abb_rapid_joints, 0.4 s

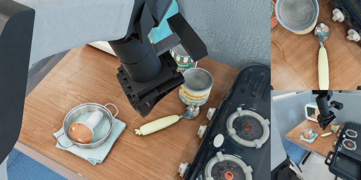R joints 0 104 74 -46 15 37, 352 -22 71, 23 -26 -94, -63 -77 6, 35. Camera 44 -185 588, 52 29 -80, 49 -87 0
MoveAbsJ [-0.5,104.5,74.4,-46.0,15.0,36.5], vmax, fine, tool0;
g_MoveTo 35.3;

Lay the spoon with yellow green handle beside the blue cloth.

MoveAbsJ [-4.0,102.5,72.0,-39.4,13.6,31.2], vmax, fine, tool0;
g_MoveTo 35.1;
